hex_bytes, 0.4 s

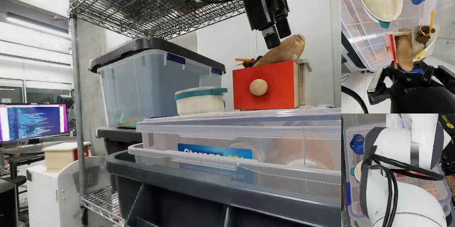R 231 -126 378, 40 90 20, 65 -43 63, 84. Camera 269, 0 2 100, 100 5 0

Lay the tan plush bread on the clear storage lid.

7FF7FB89D8717F27E4022
